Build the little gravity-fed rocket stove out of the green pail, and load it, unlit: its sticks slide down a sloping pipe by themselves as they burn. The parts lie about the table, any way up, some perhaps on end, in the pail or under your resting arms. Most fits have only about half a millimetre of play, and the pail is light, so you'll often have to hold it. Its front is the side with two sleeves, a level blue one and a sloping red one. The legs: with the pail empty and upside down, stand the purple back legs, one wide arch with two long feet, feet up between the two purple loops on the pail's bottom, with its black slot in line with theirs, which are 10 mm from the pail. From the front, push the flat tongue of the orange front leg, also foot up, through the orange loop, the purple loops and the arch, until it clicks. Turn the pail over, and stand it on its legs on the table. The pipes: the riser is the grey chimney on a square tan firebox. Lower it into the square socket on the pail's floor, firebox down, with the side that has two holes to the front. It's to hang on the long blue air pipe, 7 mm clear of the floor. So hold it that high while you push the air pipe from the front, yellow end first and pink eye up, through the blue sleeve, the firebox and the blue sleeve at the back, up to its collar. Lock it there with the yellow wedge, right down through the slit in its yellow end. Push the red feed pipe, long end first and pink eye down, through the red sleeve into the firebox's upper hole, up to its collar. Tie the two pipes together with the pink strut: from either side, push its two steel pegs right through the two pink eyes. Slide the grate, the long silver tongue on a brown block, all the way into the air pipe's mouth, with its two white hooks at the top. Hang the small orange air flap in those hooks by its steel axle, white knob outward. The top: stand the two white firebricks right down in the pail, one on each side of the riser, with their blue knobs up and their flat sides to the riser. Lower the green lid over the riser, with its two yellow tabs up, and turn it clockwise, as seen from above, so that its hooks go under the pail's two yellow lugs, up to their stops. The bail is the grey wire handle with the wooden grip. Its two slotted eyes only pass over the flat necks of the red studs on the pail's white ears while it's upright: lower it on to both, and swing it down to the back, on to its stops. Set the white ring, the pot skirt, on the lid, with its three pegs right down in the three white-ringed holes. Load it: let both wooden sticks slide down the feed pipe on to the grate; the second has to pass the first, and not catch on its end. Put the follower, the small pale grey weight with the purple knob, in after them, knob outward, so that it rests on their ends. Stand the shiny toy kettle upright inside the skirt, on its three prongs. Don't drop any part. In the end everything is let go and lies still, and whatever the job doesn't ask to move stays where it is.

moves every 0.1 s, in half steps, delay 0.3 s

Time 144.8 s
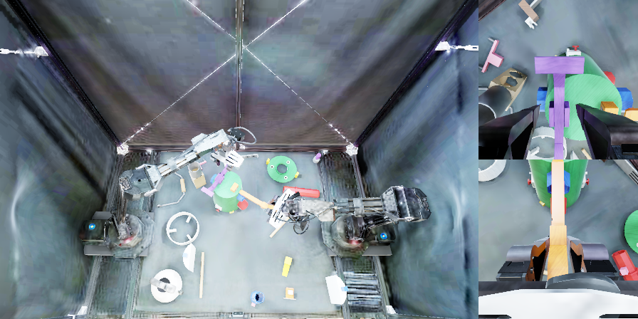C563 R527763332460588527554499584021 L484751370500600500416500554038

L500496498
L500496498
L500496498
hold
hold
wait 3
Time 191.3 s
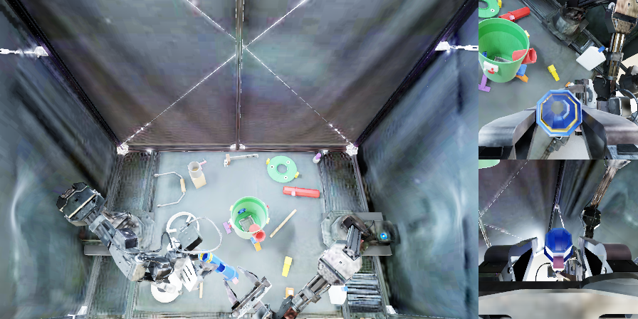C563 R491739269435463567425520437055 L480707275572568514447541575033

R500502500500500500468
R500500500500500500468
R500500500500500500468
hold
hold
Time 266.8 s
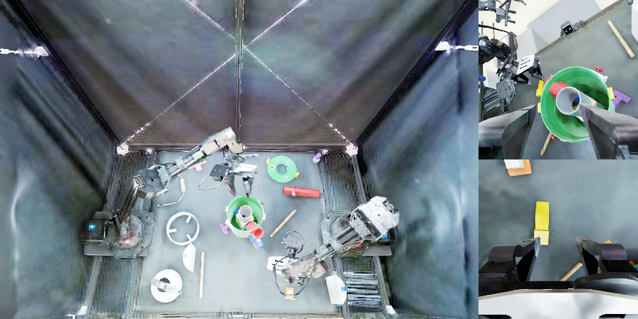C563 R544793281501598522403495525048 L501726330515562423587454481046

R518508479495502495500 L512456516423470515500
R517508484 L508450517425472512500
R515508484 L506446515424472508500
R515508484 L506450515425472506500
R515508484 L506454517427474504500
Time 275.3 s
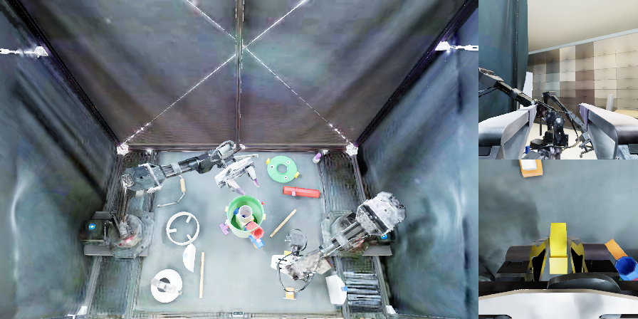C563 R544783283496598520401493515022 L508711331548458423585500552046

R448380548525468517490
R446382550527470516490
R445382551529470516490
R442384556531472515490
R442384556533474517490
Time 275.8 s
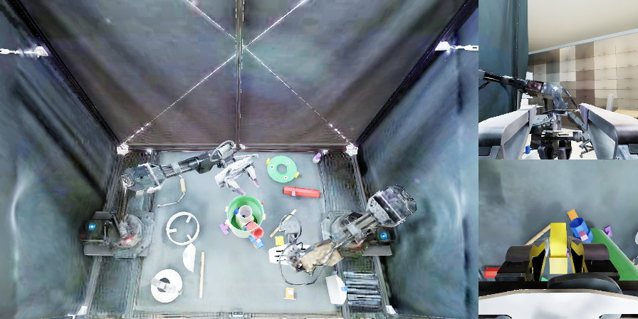C563 R534758293479592532402483487022 L508711331548458423585500553046

R439386560537478516490
R437386563539482515490
R445410551534488512490
R454436540527492508490
R464456528522494505490
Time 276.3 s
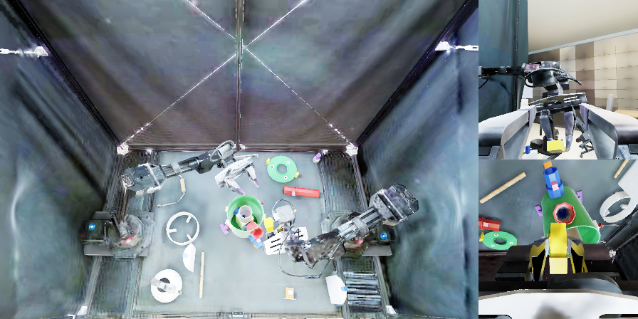C563 R524736304464581546409480465022 L508711331548458423585500553046

R468464522517496504490
R473472517515498502490
R475478516513498503490
R482488511509500502490 L493524496491508506500
R487494505 L486550495481514515500
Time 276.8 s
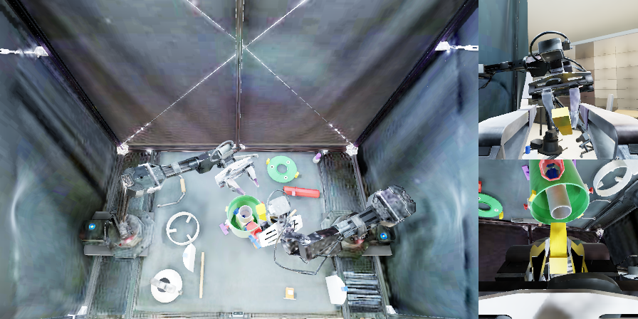C563 R517723311458571557412482457022 L508711331548458423585500553046

R488498501 L496552476474514521500
R489498499 L513550460473514523500
R489500499 L518538463482510519500
R490498500 L514532474489506513500
R490498500 L509528494494502510500
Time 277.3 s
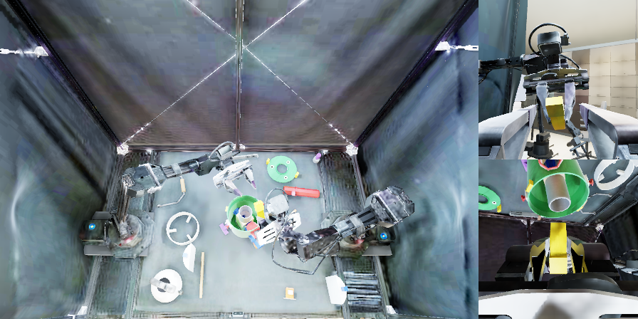C563 R516721313458569559412483456022 L506714330546453424587508548046

R489498499 L507528502496502509500
R489498499 L507526502496500507500
R490498500 L507526502496502507500
R490500500 L507526502496502507500
R489500499 L506526501496502509500
R489500499 L506526501496500509500
R490500500 L506526501496500507500
R490500500 L506524501496500507500
R489500499 L506522501498502507500
R489500499 L504524501498502507500
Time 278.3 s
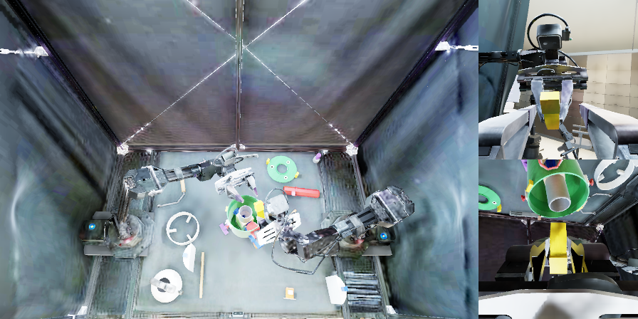C563 R516721313458569559412483456022 L508715325545451425589513544046

R490500500 L504524501498502507500
R490500500 L506524501496502507500
R489500499 L506524501496502507500
R489500499 L506524501498502507500
R490500500 L507524502498500507500
R490500500 L507524502498500507500
R489500499 L506524501496502507500
R489500499 L506524501496502507500
R490500500 L506524501498502507500
R490500500 L507524502498500507500
R489500499 L507524502498500507500
R489500499 L506524501496502507500
R490500500 L506524501496502507500
R490500500 L511526503498502509500
R489500499 L518528506498502507500
R489500499 L520526505498504507500
R490500500 L516524504499502506500
R490500500 L511520503499502506500
R489500499 L507520502
R489500499 L508522500497502505500
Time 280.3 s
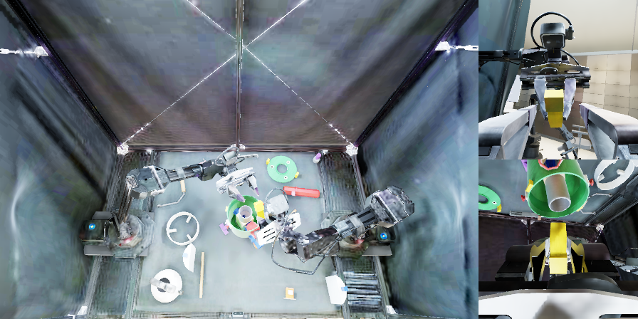C563 R516721313458569559412483456022 L509716326545451425589514544046

R490500500 L508522500497500505500
R490500500 L506520501497502505500
R489500499 L507518502497502505500
R489500499 L507520502498500507500
R490500500 L507520502498500507500
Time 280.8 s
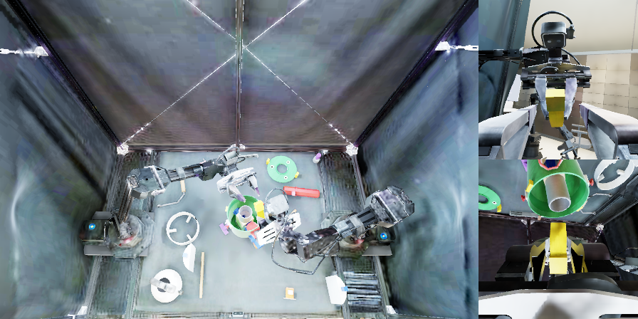C563 R516721313458569559412483456022 L509716326544452425589514543046

R490500500 L507520502498500507500
R489500499 L506518501497502505500
R489500499 L506518501497502505500
R490500500 L506518499497502505500
R490500500 L506518501497502505500
R489500499 L506518501497502505500
R489500499 L514518490496502507500
R490500500 L524516480496502509500
R490500500 L522516480496502509500
R489500499 L523514476498504507500
R489500499 L521512478498504507500
R490500500 L521510478496502507500
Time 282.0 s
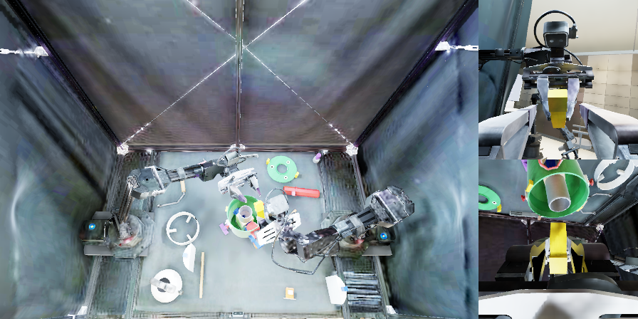C563 R516721313458569559412483456022 L511716324545452425589516544046

R490500500 L517512484496502507500
R489500499 L515514484498502507500
R489500499 L513510486
R490500500 L515508484
R490500500 L514504482
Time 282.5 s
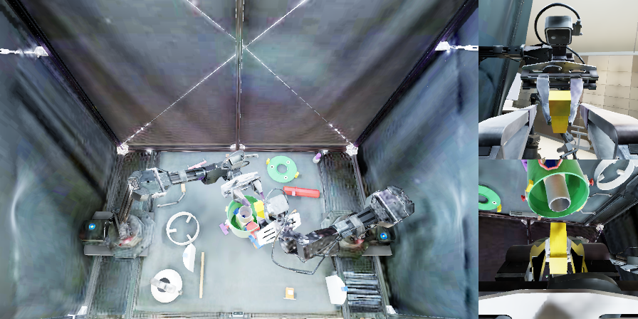C563 R516721313458569559412483456022 L513715321546452425589517543046

R489500499 L512504483
R489500499 L511506485
R490500500 L508508490
R490500500 L506510492
R489500499 L504510493
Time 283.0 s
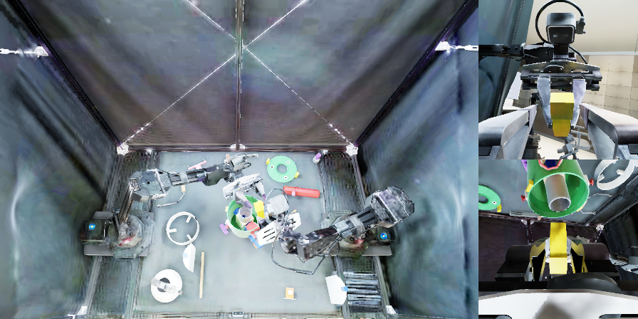C563 R516721313458569559412483456022 L515715319546452425588518543046

R489500499 L504510493
R490500500 L505510495
R490500500 L503510497
R489500499 L503510497
R489500499 L503510497
R490500500 L503510497
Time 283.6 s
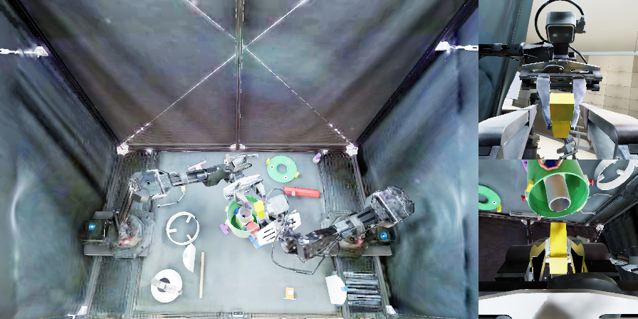C563 R516721313458569559412483456022 L515715318546452425589519542046

R490500500 L503510497
R489500499 L503510497
R489500499 L503508497
R490500500 L503506497
R490500500 L502506500
R489500499 L502504500
R489500499 L502504500
R490500500 L500504502
R490500500 L500504502
R489500499 L502504500
R489500499 L502504500
R490500500 L500504502
R490500500 L500504502
R489500499 L502504500
R489500499 L502504500
R490500500 L500504502
R490498500 L500504502
R489500499 L502504500
R489500499 L502504500
R490498500 L498494500501500498500
R490498500 L496484501502498493500
R489500499 L496484499
R489498499 L496486499
R490498500 L498488499
R490498500 L498490499
R489498499 L498490499
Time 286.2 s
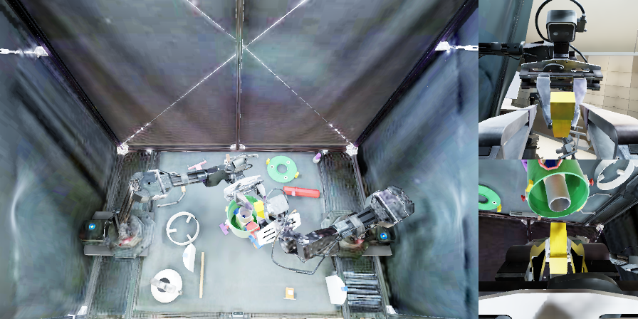C563 R516721313458569559412483456022 L516715318546452425589518542046

R489498499 L496488499
R490498500 L496488499
R490500500 L496490499
R490500500 L496490499
R490500500 L496490499
R489498499 L496490499
R489498499 L496490499
R490500500 L496490499
R490500500 L496490499
R490500500 L496490499
R490500500 L498494499
R490500500
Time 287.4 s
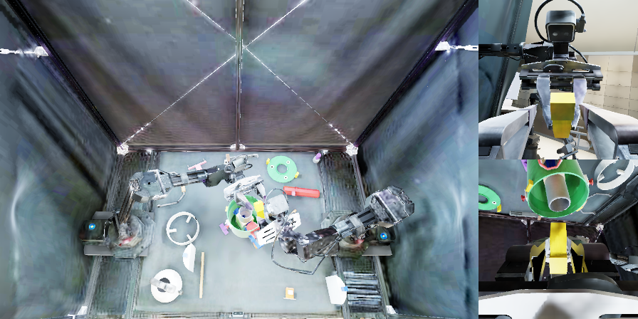C563 R515721313458569559412483456022 L515714318545452425589517543046

R492498500
R496498499
L500500500500500500460
L500500500499500502460
L500500500499500502468
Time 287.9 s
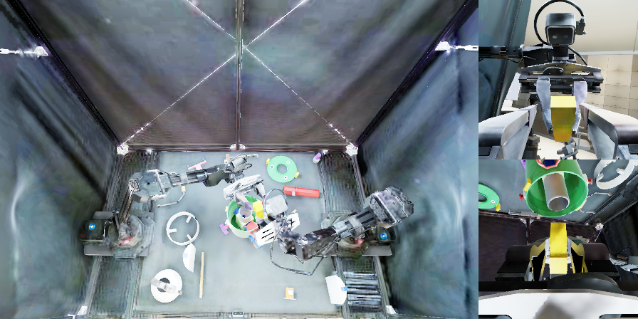C563 R515721313458568560412484456022 L515714318545452425589516543046

R497500497 L505502503499498502476
R497500497 L505502503499498502476
R497500497 L505502503499498502476
R497500497 L505502503
R497500497 L505502503
R495500497 L505502503
R497500497 L505504503
R497500497 L505504503
L505504503
L505504503
L505504503
L505504503
L505504503
L505504503
L505504503
L505504503
L505504503
L505504503
L505504503
L505504503
L505504503
R498500499500498500519 L504502501
R498500499500498500519 L504502501
R498500499500498502516 L505502503
hold
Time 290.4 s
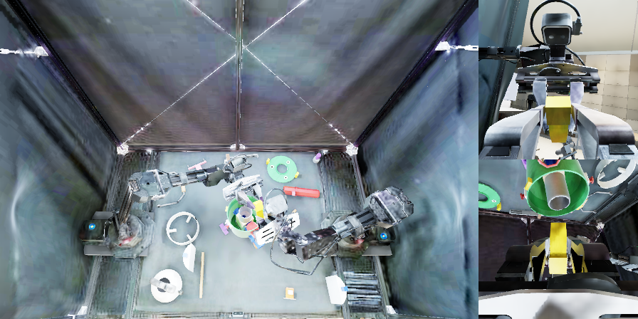C563 R515721313458568560411484456024 L515713318544452424589516542025

hold
R502502501
R502502501
R512488489 L498504499
R521474476
R543454491494502493500
R561444514489504488500
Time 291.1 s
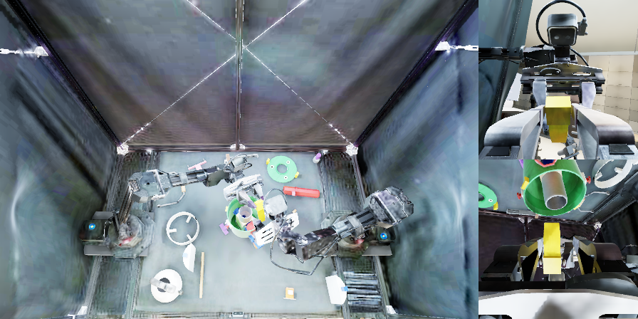C563 R514721313456567560412483455040 L515713318546452425589517543025

R571444561490502484500
R571450596494500483500
R559482615499498471520 L479504524516496504490
R550510618502494458520 L460504547533492508490
R543542615502492448512 L436494582550488512490
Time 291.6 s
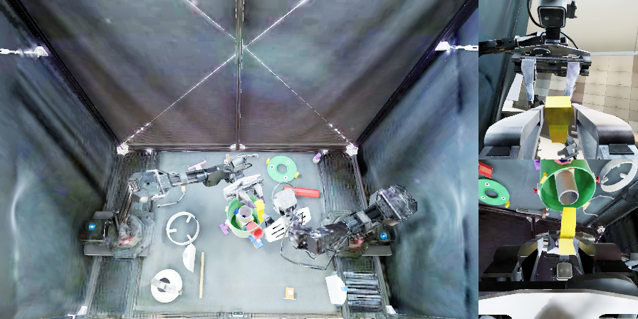C563 R523712316461572557412489454040 L515713318545452425589516543025

R540558612499492445500 L421486604559484514490
R540570605494490442500 L417512605560486518490
R544574603490490441500 L419538598558490517490
R551576599482490445500 L433576580547494517490
R554578596477490448500 L446600567539496515490
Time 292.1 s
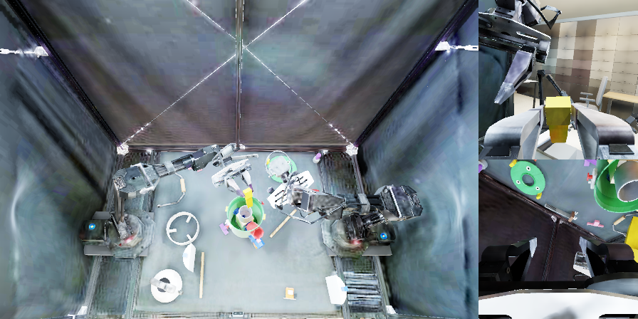C563 R533717344485581556419523446059 L502713333553483417585508553025

R554586584471488448500 L459618551528498514490
R549596572466484447500 L465630544520500514490
R534614547460478448500 L471642540515500513490
R522624530458476448500 L475650539512500514490
R518630516453476452500 L482626529507498511490
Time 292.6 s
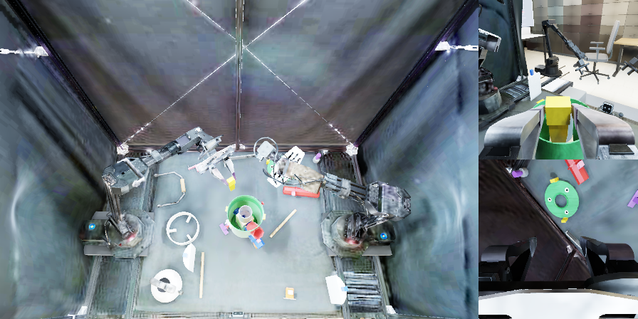C563 R541732363512588545439543433059 L491730345555511417583499555025

R521630511452478454500 L490600517502498510490
R530630503448482457500 L496576507500498508490
R533630498447484460500 L500566500499498506490
R528626481450488463500 L503552495497498505490
R525624467454492464500 L506540490
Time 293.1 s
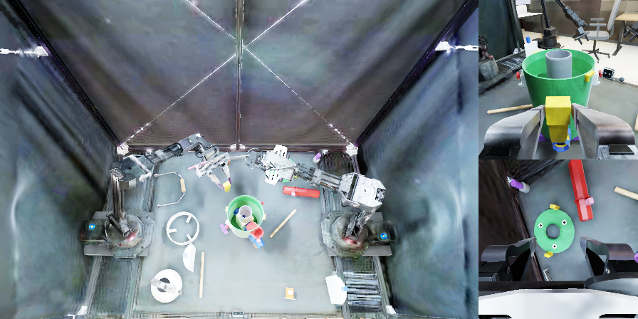C563 R546762371541589520474533409059 L487754350553522418584498554025

R518600463462496472500 L504528491497500505490
R512578466470498479500 L504520491
R510554473477498483500 L501518496
R509542477480498484500 L500516498
R505528480485500489500 L500516498
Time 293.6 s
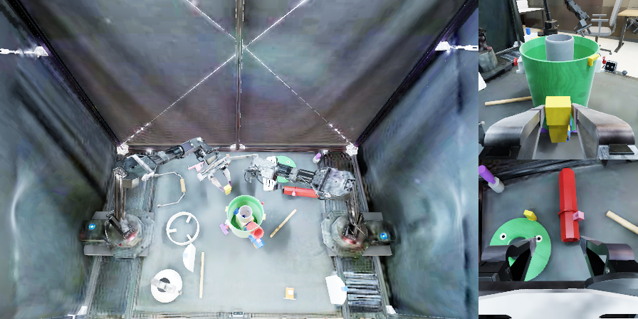C563 R549787368560580499487509401059 L488759349554524419583498555025

R502520485488500493500 L500516498
R501506487493500496500 L500516498
R501498487 L500516498
R500492490 L499514496
R500492490 L500508498
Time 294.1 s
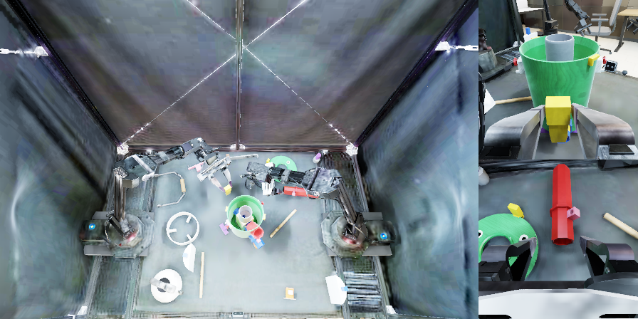C563 R551795366566575494489502401059 L488759349554524419583498555025

R500490490 L500504498
R500492490
R500492490
R500492490
R500490490
R500490490
R500492492
R501494494
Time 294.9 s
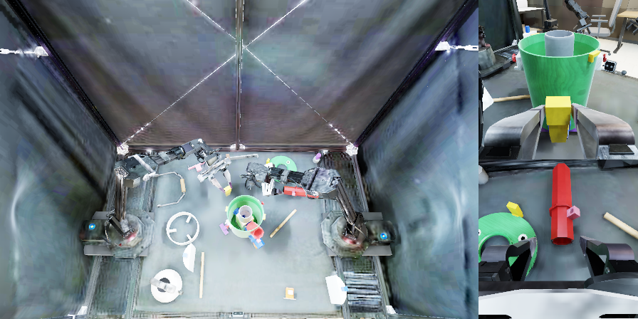C563 R551796366567574493489501401059 L488761349554523419583500555025

R501494494
R499494494
R499494494
R501494496
R499494496
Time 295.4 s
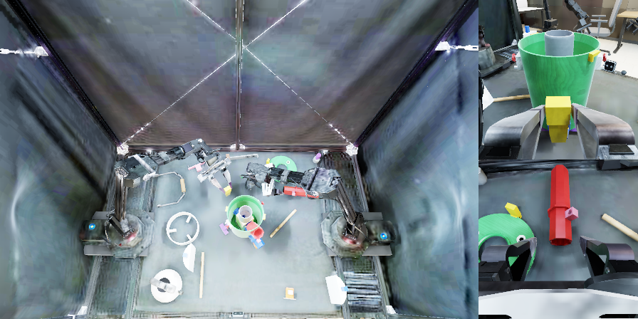C563 R551795365567574492488500401059 L488761349553523419584500555025

R499494496
R499494496
R499494496
R499494496
R500494498
R500496498
R500496500
R500496500
R500496500
R500496500 L511506485
R500496500 L520510470
L518508471
L520508470502500501490
L519508475
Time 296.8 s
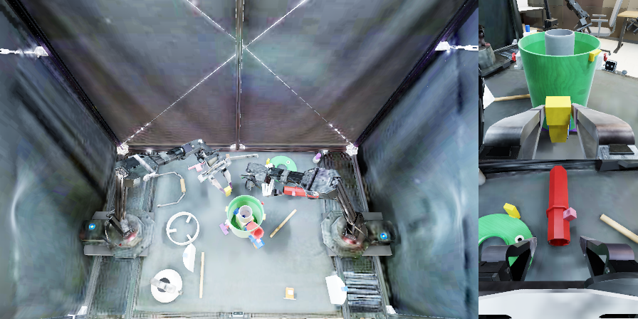C563 R551795364567573492488500401059 L489762348554524419583500555025

L517506475
L513502478
L511502485
L508502490
L508504490502500500490
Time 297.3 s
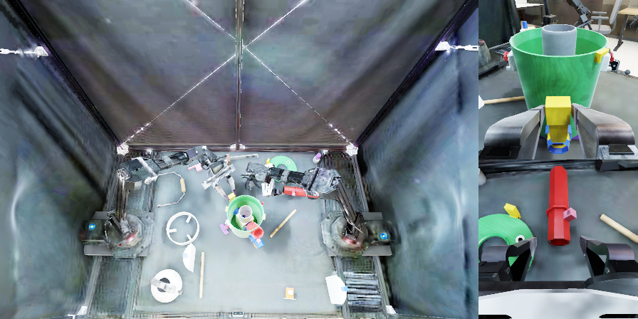C563 R551795364567574492488500401059 L493765341553525419584501555025

L509508487
L509510485
L507508488
L504508493
L502506493
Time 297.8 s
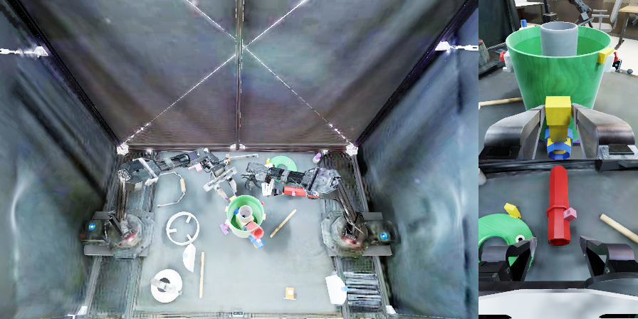C563 R550795364567574492488500401059 L494766339553526419584500555025

L501506494
L500504498
hold
hold
hold
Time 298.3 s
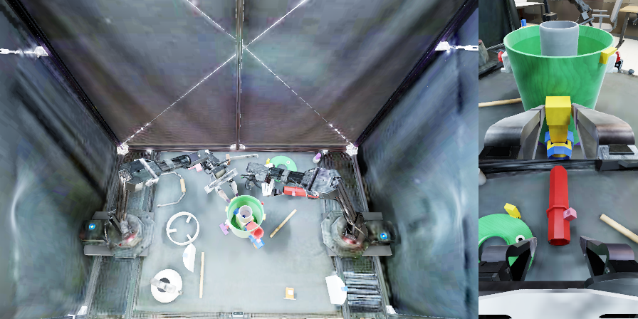C563 R551795364567574492488500401059 L495767338553526419583500555025

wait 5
L501508498
L501514498
L501518498
L500518500
L500518500
L500516500
L502514500
L502508500
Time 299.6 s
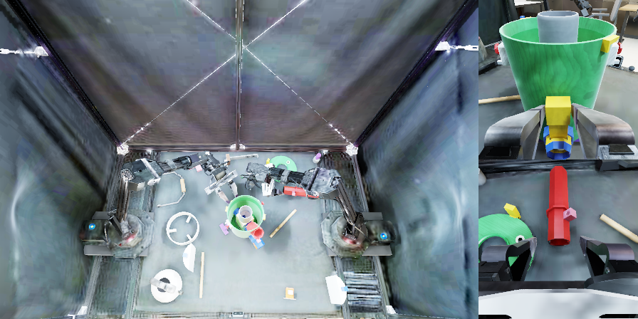C563 R551795364567574492488500401059 L495771338553526419584500555025

L502504500
hold
hold
hold
L502508500
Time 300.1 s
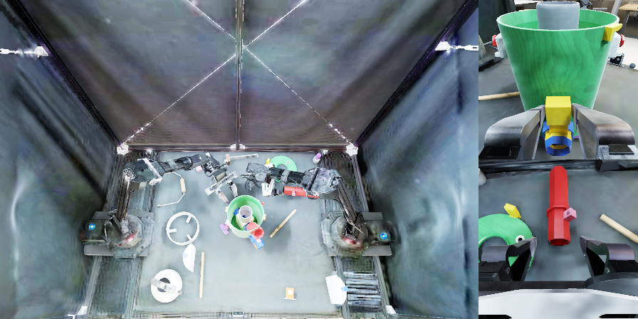C563 R551795364567574492488500401059 L495773338553526419584500555025

L500514500
L500518500
L500516498
L500516500
L500516500
L500518500
L500510500
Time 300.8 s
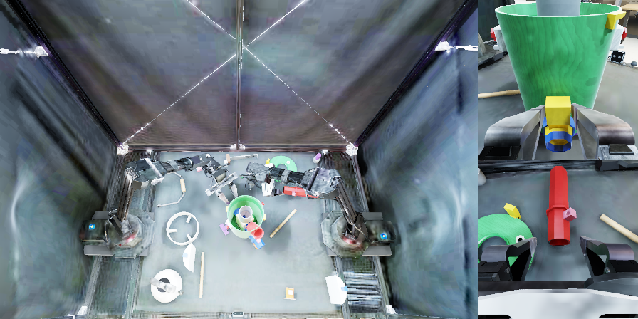C563 R551795364567574492488500401059 L495776338553526419584500555025

L500506500
L500504500
L500504500
L500504500
L500504500
L500504500
L498504500
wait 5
L498502500500502500519
L498502499500502500519
L500502498500502500516
L500496500
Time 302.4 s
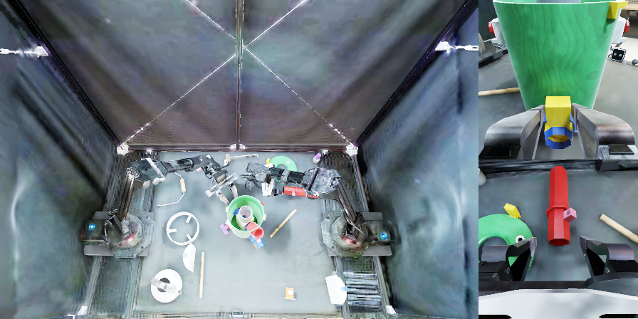C563 R551795364567574492488500401059 L495777338553525419584500555026

L500494500
L500492500
L500492500
R512514497 L500492500
R522524497 L500492500
R524526498 L500492500
R516516500 L502494501
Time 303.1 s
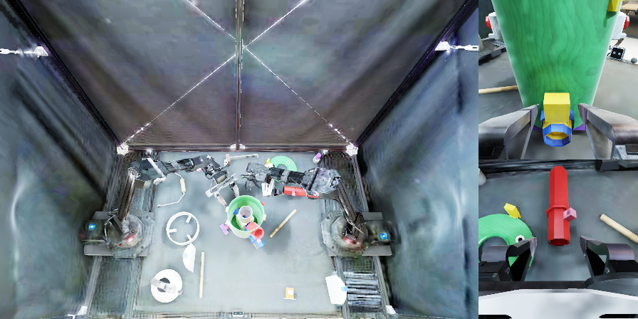C563 R551795364567574492488500401059 L495779338553526419584500554043

R515512502 L502496501
R517512502 L502496501
R517512502 L502496501
R517512504 L502496501
R516512504 L502496501
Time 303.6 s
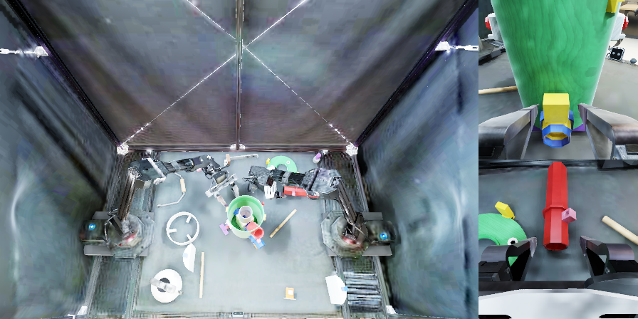C563 R554800363567574492490499401059 L495778338552525419584501554043

R516512504 L502496501
R516510504 L502496501
R511506503 L502496501
R507502504 L502496501
R507500504 L502496501
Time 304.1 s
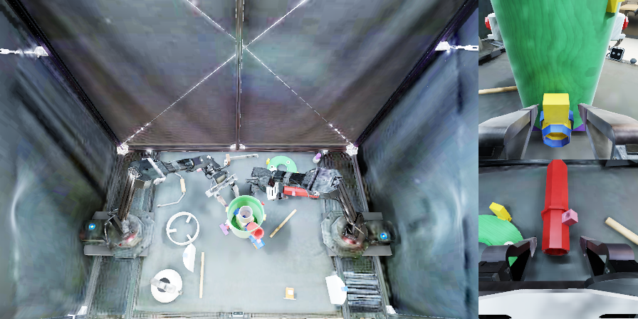C563 R557803363567574492490499401059 L495778338552525419584501554043

R505500505 L502496501
R505500505
hold
hold
hold
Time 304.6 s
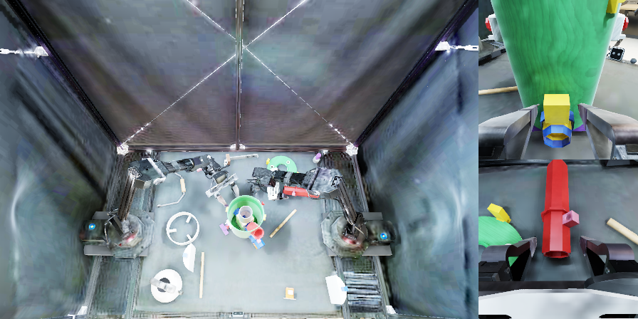C563 R557803363567574492489499401059 L495778338552525419584500554043

hold
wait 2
R500498498500502500460
R500500500500502500460
R500500500500500500460
R500500500500500500466
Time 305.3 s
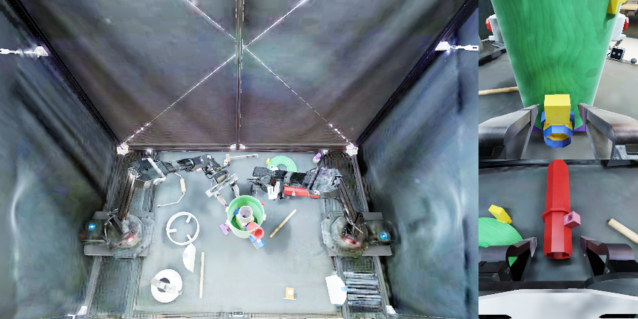C563 R558803363567574492489500401047 L495778338552525419584500554043

R500500498500500500466
R500500498500500500466
hold
hold
hold
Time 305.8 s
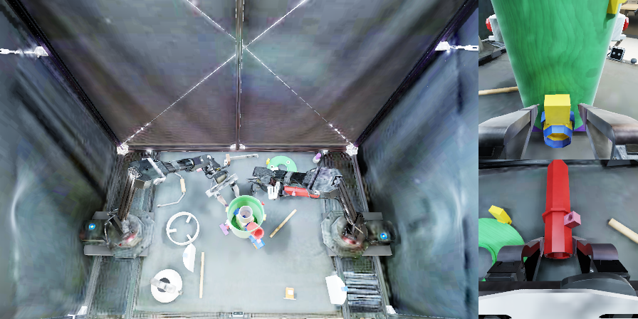C563 R558803363567574492488500401035 L495778338552525419584500554043

hold
L488494517
L476488535
L457466542497500521500
L440446542494500543500
L435436512492500568500
L436436483492502584500
R500474500 L438444472496498592507
R500450502 L437452468500498593507
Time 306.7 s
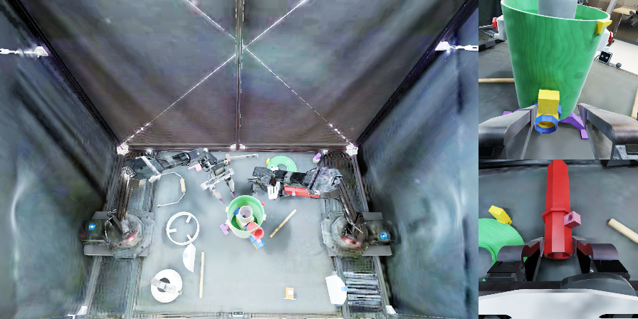C563 R558803363567574492488500401035 L486770343544533417581524553043

R495410497511498501490 L433466477508494593500
R489382497519498503490 L432474484513492594500
R482366492529496509490 L431484494521486592500
R478364487536494512490 L430490499524484591500
R479366481541492515490 L430498509532480587500
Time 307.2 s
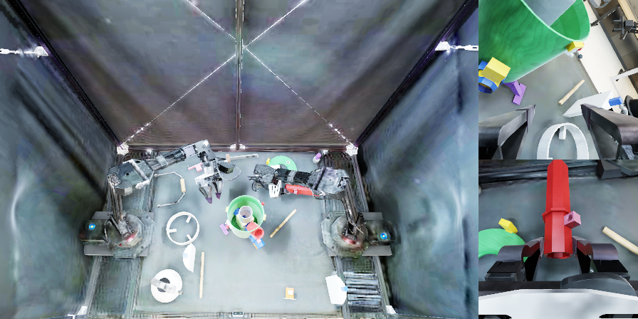C563 R558791363567575495488505401035 L472760337514555418539574556049

R479366474541490517490 L432506515537480584500
R479370464542490521490 L432514523544476580500
R480372460545488524490 L433520529550474576500
R479378448546486530490 L437526538557472571500
R479382439547484534490 L438532542562470569500
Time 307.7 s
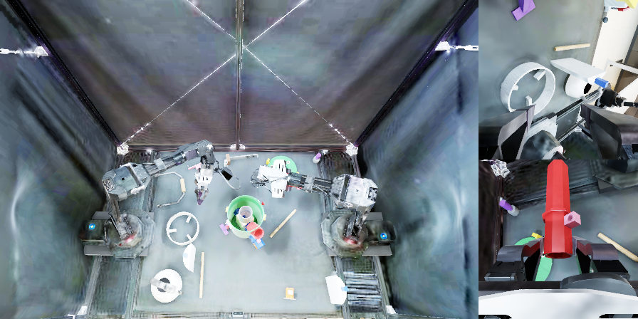C563 R555764359559579518490529405035 L459760337484570431482567572049

R477394423545480540490 L442540547567468564500
R477402413546476546490 L443544551570468559500
R476418401544472553490 L451548559576468551500
R476434393541468556490 L454550563581468546500
R472454387535464557490 L463556569585468537500
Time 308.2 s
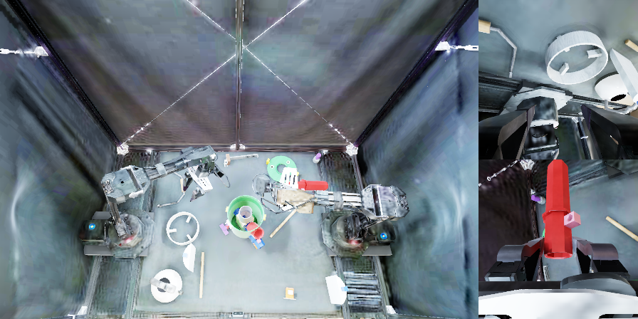C563 R550736343529579554486560421035 L445766346455581462438503579049

R469466382531462560490 L470560571588470530500
R465480381525460562490 L479564575590472521500
R462486380524458562490 L486566576590474515500
R460494380520456563490 L496566575592474504500
R458500379515454562490 L504566573592476498500
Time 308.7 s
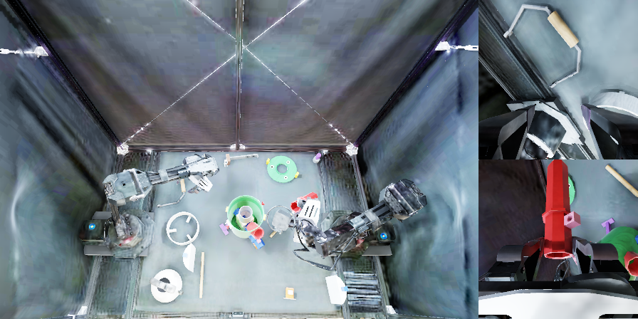C563 R547726320484567573475568432035 L439775359442581497427449546049

R454504381511452563490 L516564572590482488500
R450506382509450564490 L524564570588486482500
R454508398507456554490 L533562566586488473500
R460510413509462543490 L540562560584492465500
R464514439508470533490 L539552548568498467500
